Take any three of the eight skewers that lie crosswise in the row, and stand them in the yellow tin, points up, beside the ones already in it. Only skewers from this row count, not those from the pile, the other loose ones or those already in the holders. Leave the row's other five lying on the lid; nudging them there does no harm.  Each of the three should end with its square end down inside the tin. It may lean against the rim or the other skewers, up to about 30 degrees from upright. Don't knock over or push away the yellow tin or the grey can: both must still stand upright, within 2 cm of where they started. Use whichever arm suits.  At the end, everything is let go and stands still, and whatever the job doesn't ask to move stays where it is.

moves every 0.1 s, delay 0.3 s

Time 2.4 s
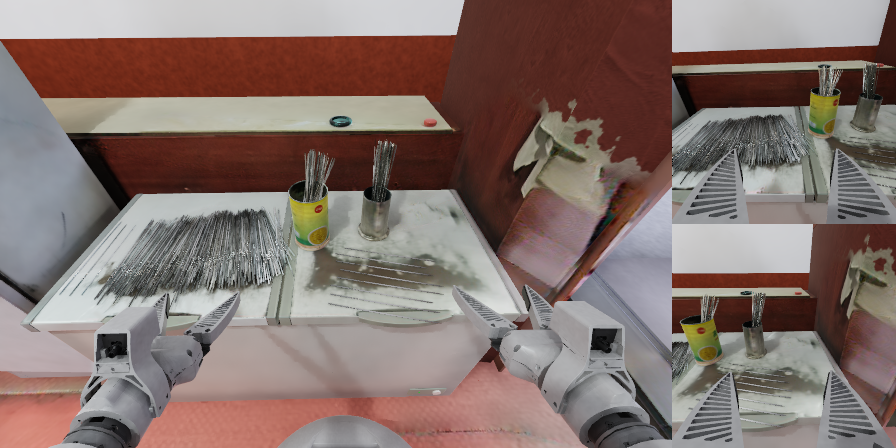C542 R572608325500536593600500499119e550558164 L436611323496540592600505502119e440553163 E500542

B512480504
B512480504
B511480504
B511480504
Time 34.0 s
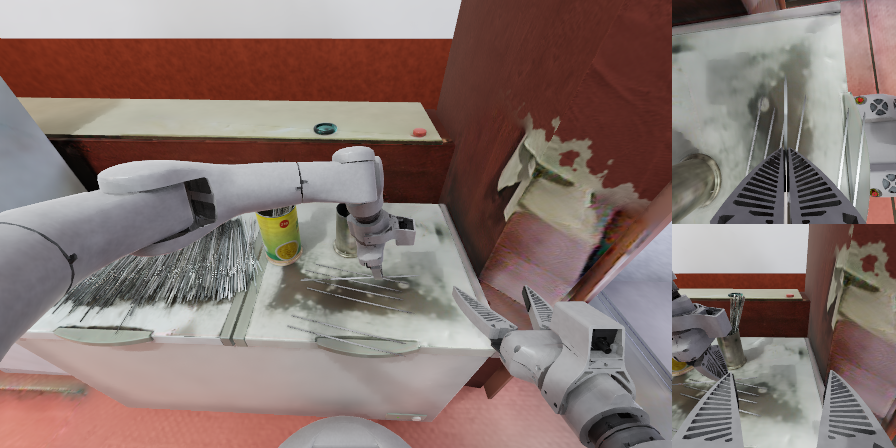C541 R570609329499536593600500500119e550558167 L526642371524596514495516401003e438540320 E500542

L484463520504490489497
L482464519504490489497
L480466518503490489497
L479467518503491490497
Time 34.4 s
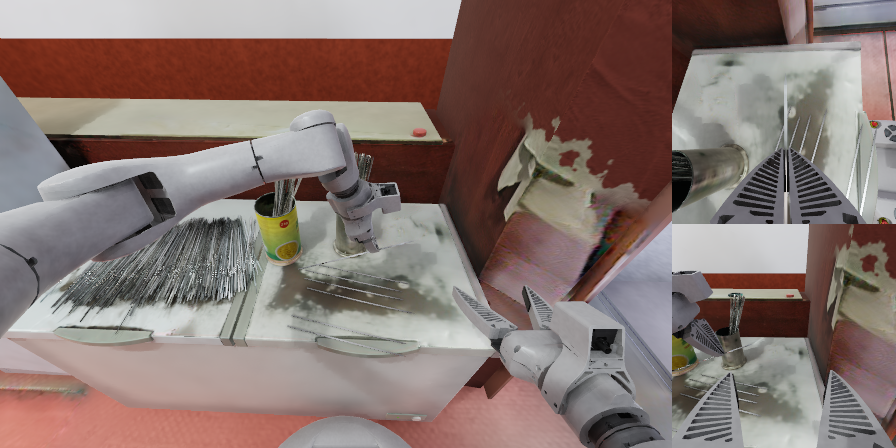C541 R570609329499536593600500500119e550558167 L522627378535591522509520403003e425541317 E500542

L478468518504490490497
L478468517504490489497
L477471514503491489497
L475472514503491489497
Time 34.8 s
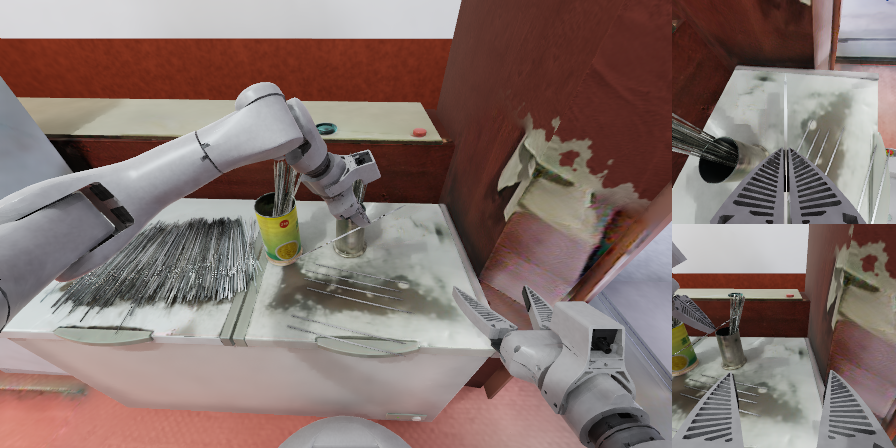C541 R570609329499536593600500500119e550558167 L515611387546582534526524406003e413544311 E500542

L476471515504490489497
L475474513503490489497e478508477
L475476512503491489497e479507477
L470472516504491489497
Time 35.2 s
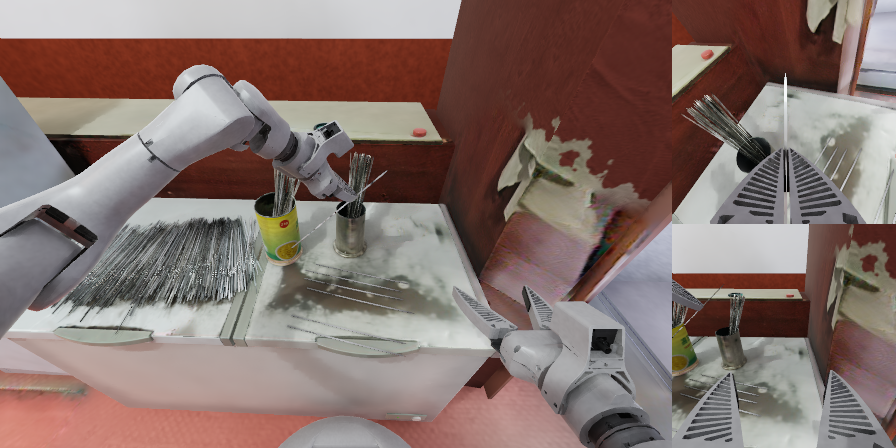C541 R570609329499536593600500500119e550558167 L506597394553571545542524413003e403549302 E500542

L472475513504491489497
L472478511504491489497
L473479510503491489497
L472481510503491489497e489512476
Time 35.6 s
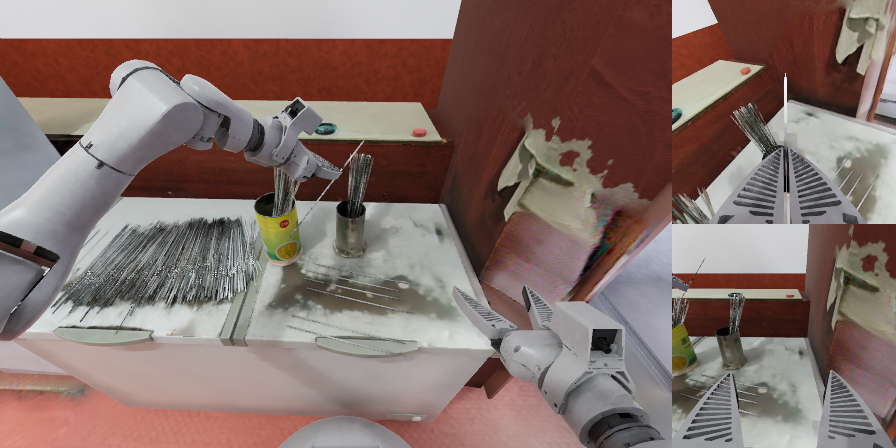C541 R570609329499536593600500500119e550558167 L496584400557559557557521421003e396554293 E500542

L473480509503491489497e490511476
L469481510504490489497
L469481510504491489497
L471484508503492488497
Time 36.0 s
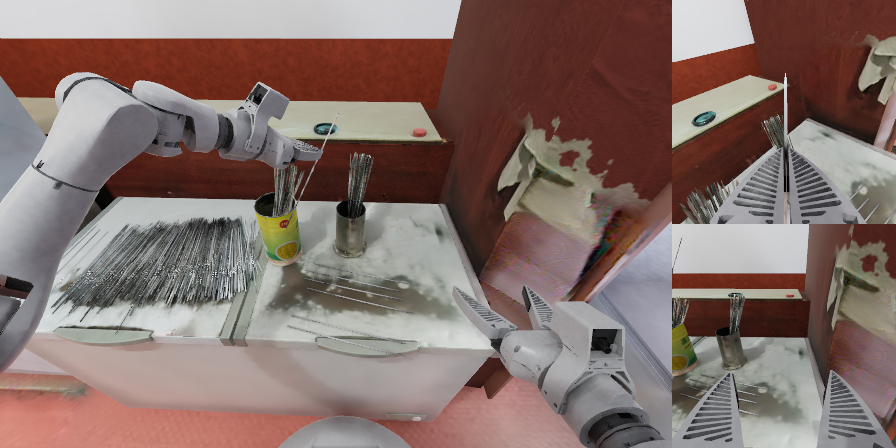C541 R570609329499536593600500500119e550558167 L484574405558547567570515430003e393560283 E500542

L471484508504491488497
L478490506503493491497
L488496502501496494497e500507489
L491495502501497496497
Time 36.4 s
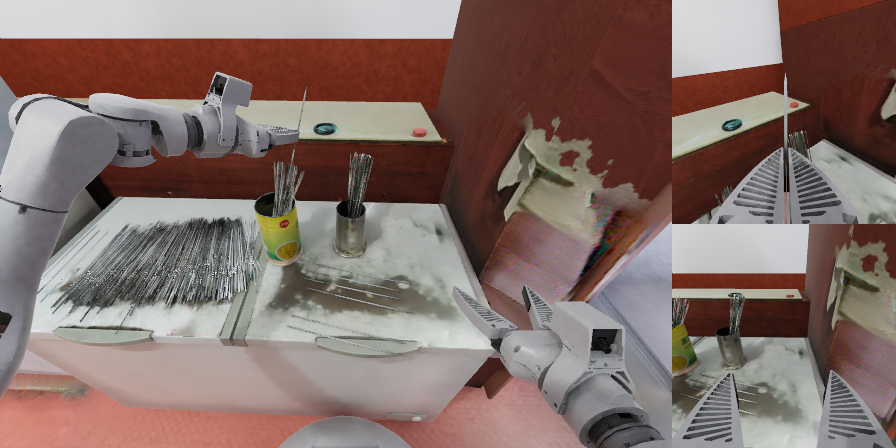C541 R570609329499536593600500500119e550558167 L470565410554533578581507441003e391566275 E500542

L491495502501498497497
L493496502501498497497
L495496501
L496496501501499498497
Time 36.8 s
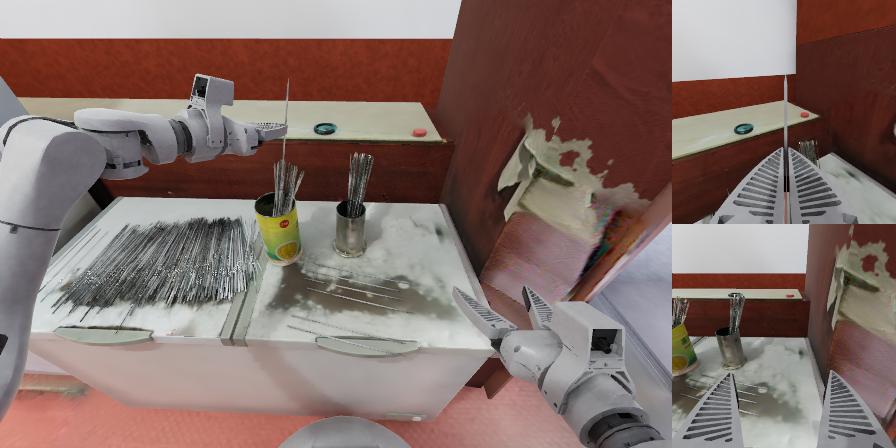C541 R570609329499536593600500500119e550558167 L466564411552528581584503445003e391570271 E500542

L495495501501499498497
L495496501501499498497
L495496501500499498497
L498498501
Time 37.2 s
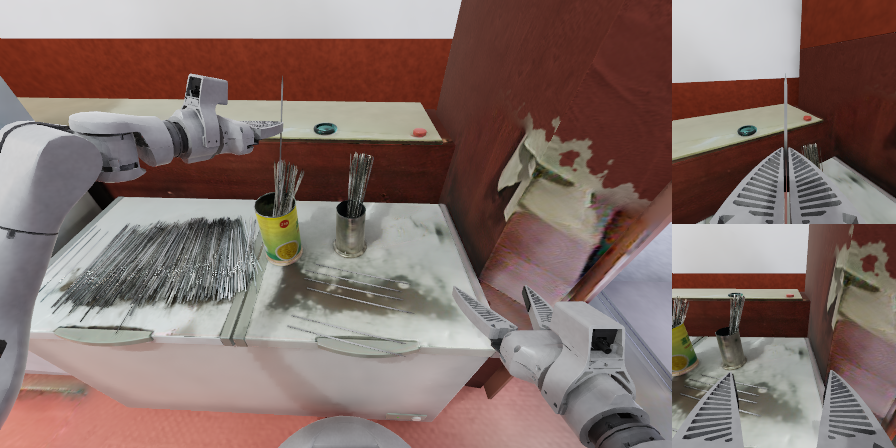C541 R570609329499536593600500500119e550558167 L464563411551526582585501447003e392571270 E500542

L499499501
L499498500
L499498500
L500498500
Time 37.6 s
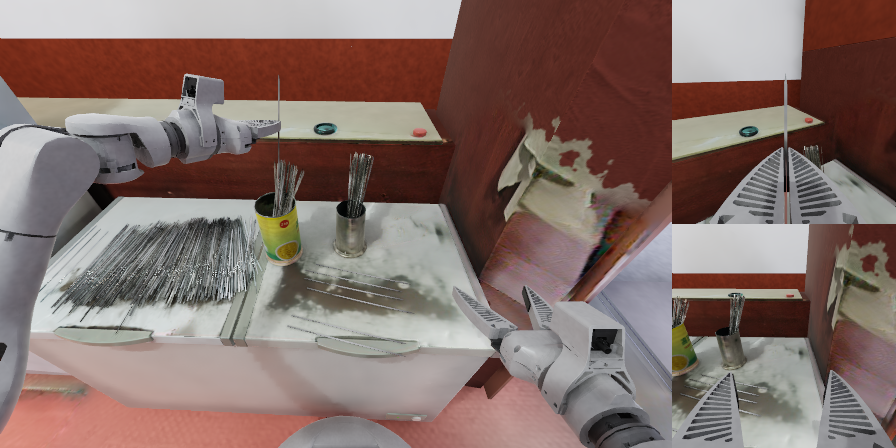C541 R570609329499536593600500500119e550558167 L463563412551525582585500447003e392571270 E500542

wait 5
L494502514
L488504528
L484504533
L484513525
L485525518
L488532513
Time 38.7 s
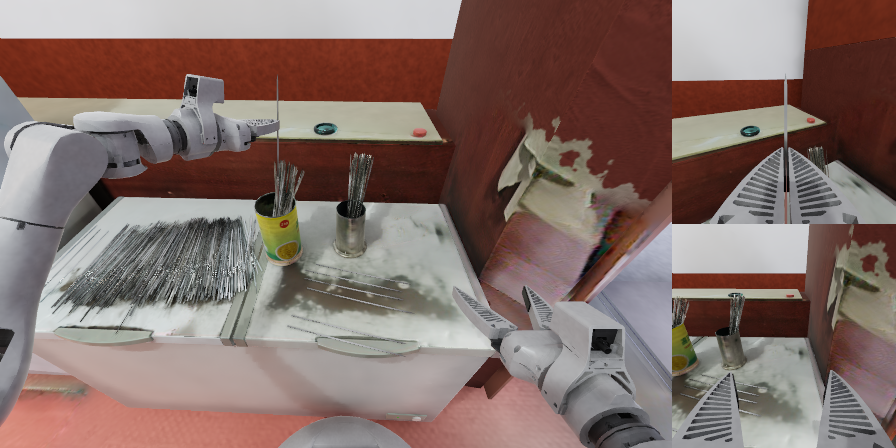C541 R570609329499536593600500500119e550558167 L460564420551526582585499447003e392569273 E500542

L491536504
L493538496
L496542493
L496543492
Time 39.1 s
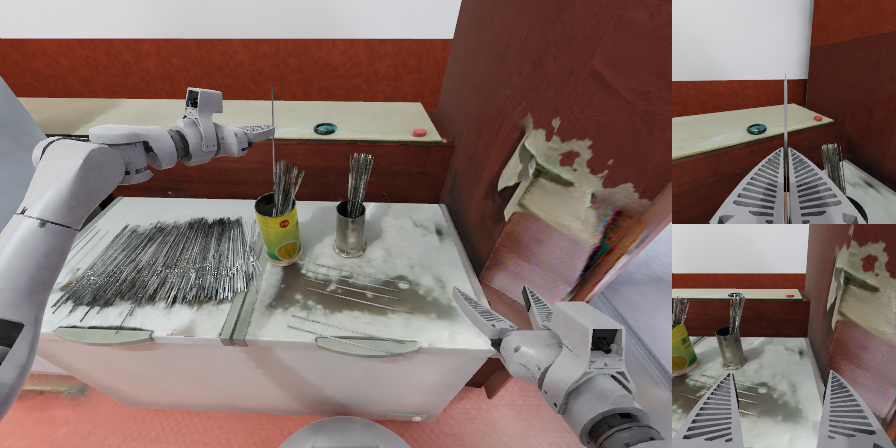C541 R570609329499536593600500500119e550558167 L455575425551524583585500447003e392570273 E500542

L497543491e505516485
L498543490e506516485
L498541490
L497540490
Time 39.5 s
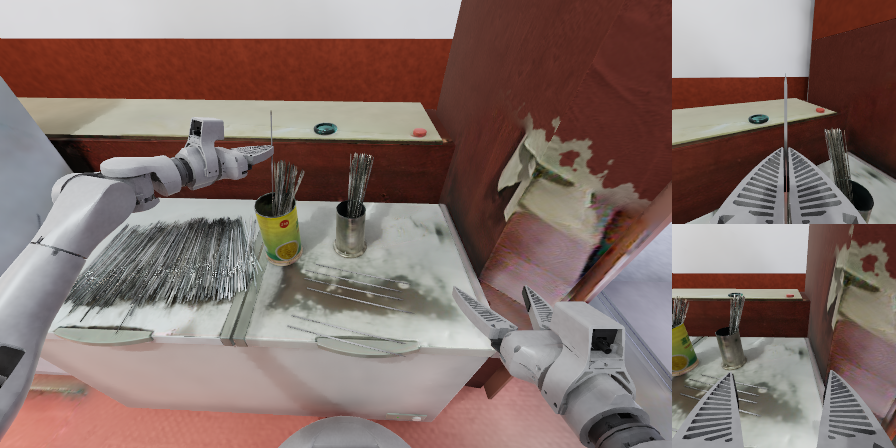C541 R570609329499536593600500500119e550558167 L453588423551525582585500447003e393573269 E500542

L498539490
L500527493
L500523494
L500521495
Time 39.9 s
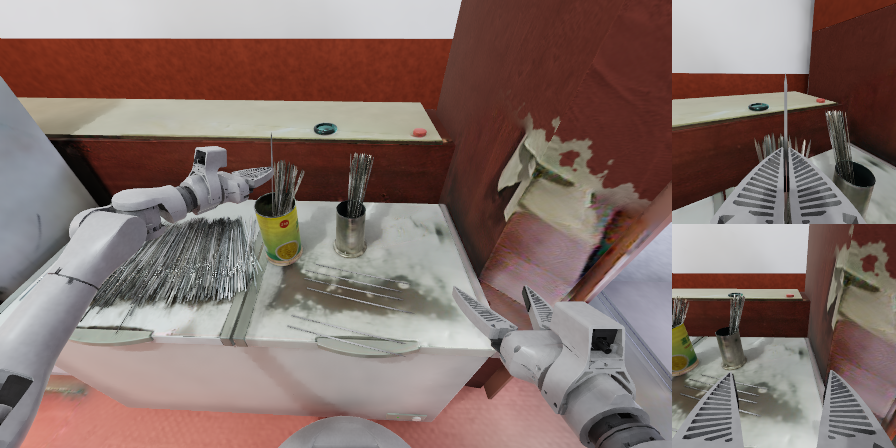C541 R570609329499536593600500500119e550558167 L451602420551525583585500448003e395578265 E500542

L500522494
L501518495
L501516495
L501513496
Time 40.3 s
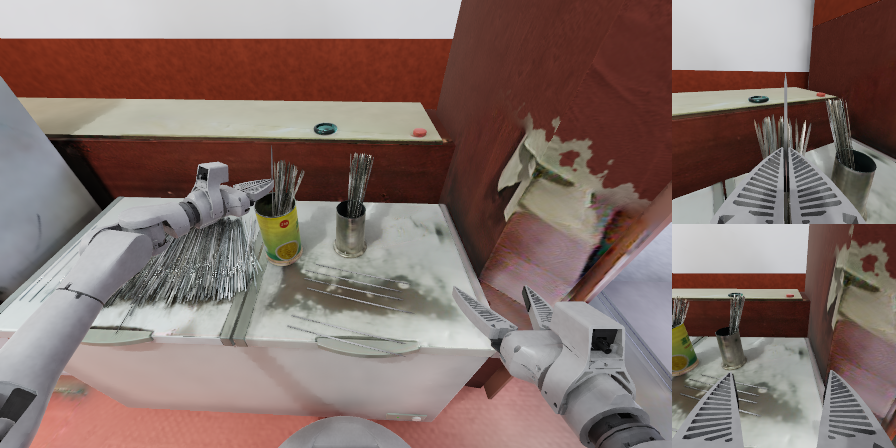C541 R570609329499536593600500500119e550558167 L451609418551525583585500448003e396580263 E500542

L501511496
L502510496
L502510497
L502510497
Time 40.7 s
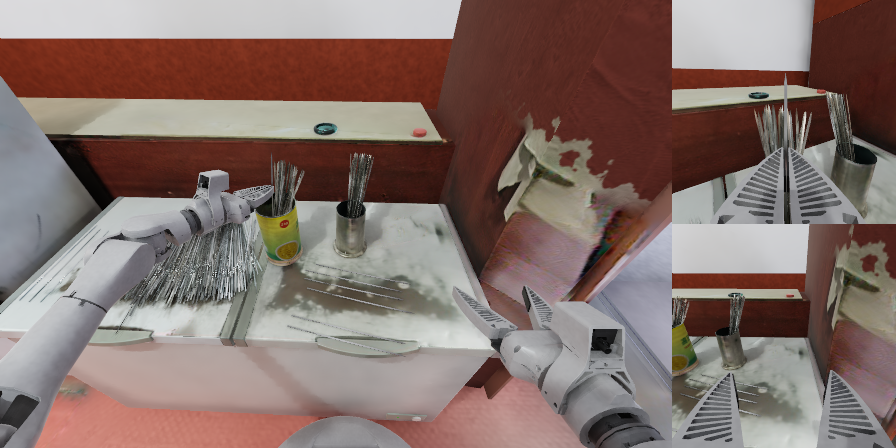C541 R570609329499536593600500500119e550558167 L450613417551525583585500448003e396581262 E500542

L502509497
L502508497
L502506497
L502505497
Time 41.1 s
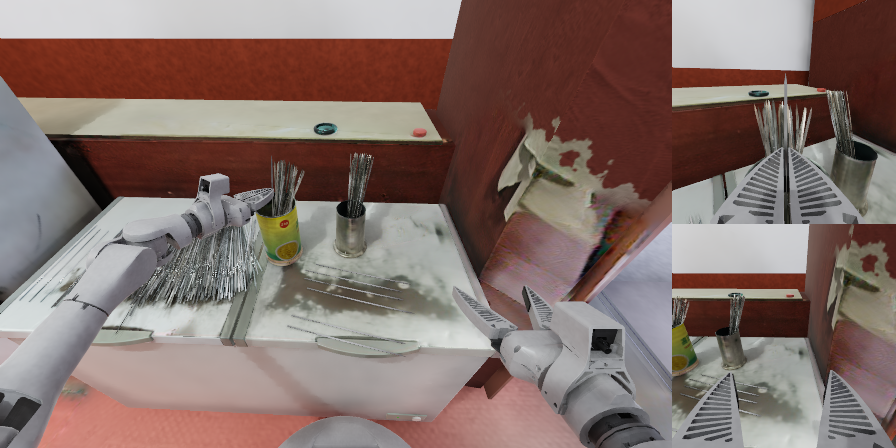C541 R570609329499536593600500500119e550558167 L450615417551525583585500448003e397581262 E500542

L502504497
L502504498
L502503498
L502503499
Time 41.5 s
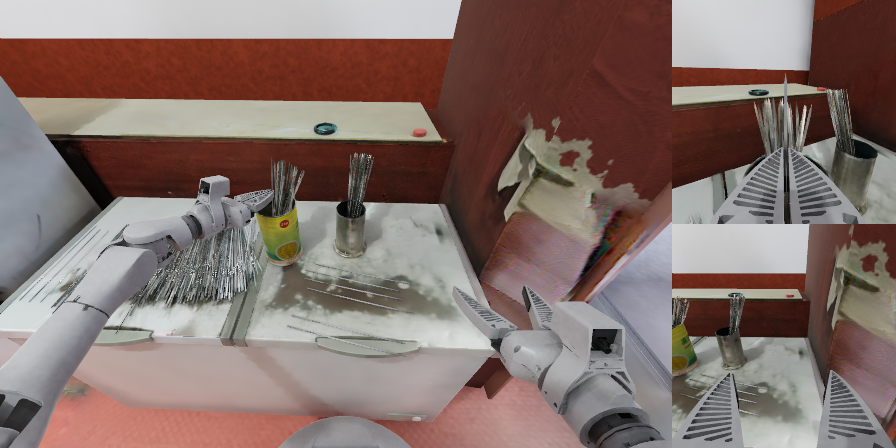C541 R570609329499536593600500500119e550558167 L450616417551525583585499448003e397581262 E500542

L501502499
hold
hold
hold
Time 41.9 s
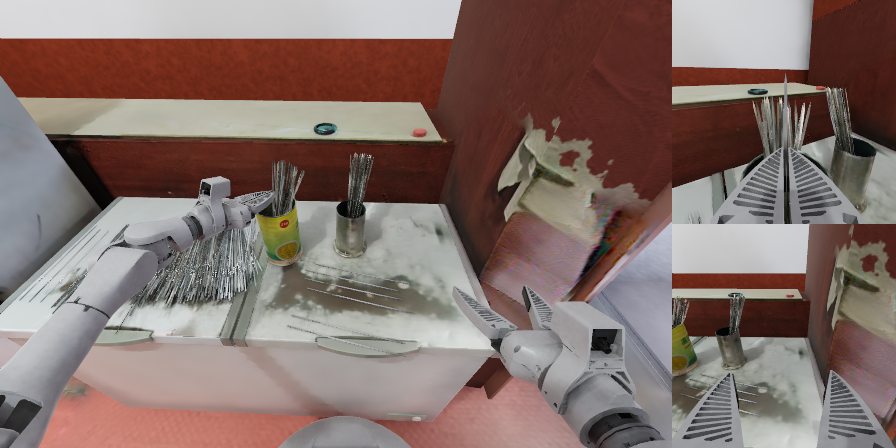C541 R570609329499536593600500500119e550558167 L450616416551525582585500447003e397581262 E500542

hold
L500500500501499500518
L500500500501499500518
L500500500500500500514
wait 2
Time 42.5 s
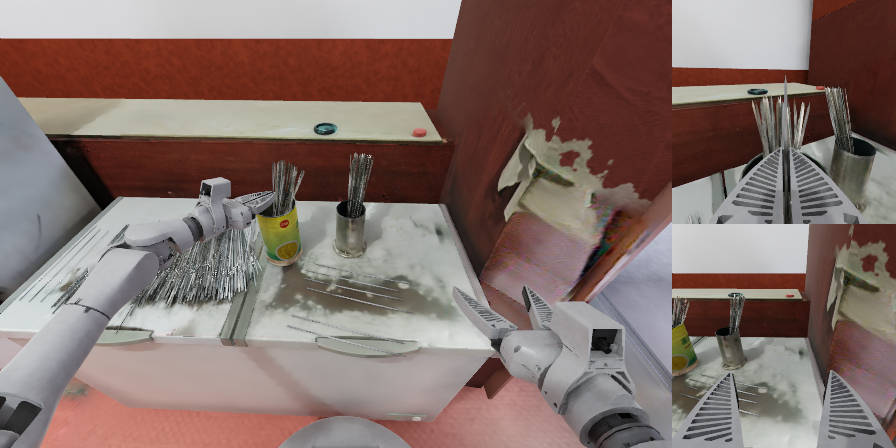C541 R570609329499536593600500500119e550558167 L451617416551525583585500448018e397581262 E500542

hold
hold
L501497489498505506500
L503494477496509512500
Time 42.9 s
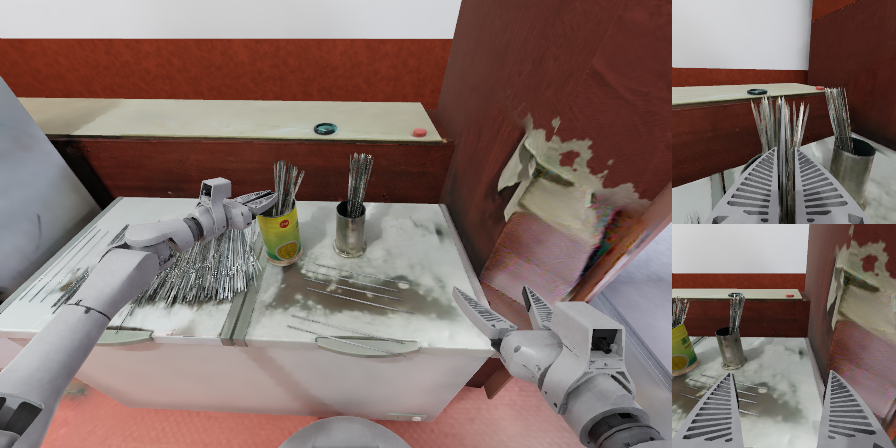C541 R570609329499536593600500500119e550558167 L451616416551525582585500447019e395580261 E500542

L507495472495512515500
L512501470494512515500
L517504472494512515500
L521505474495512515500
L523506477496511514500
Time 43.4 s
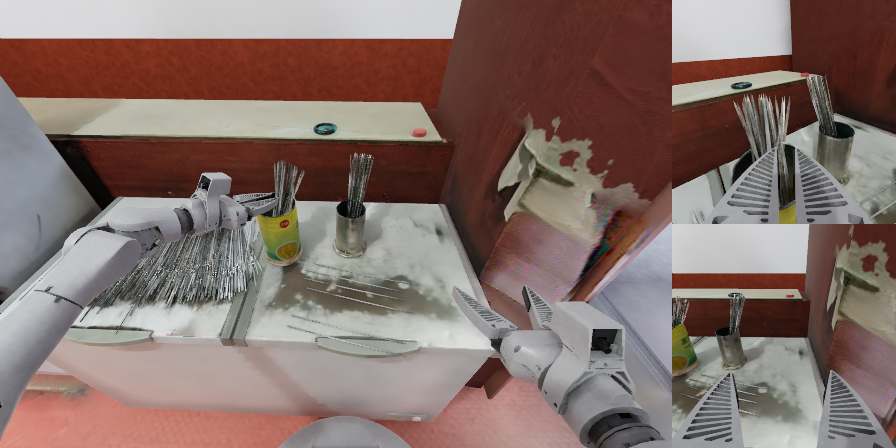C541 R570609329499536593600500500119e550558167 L454615406557540572576510435019e390573261 E500542

L524506478496510513500
L525507480496510512500
L526507483496509511500
L527507485497509511500
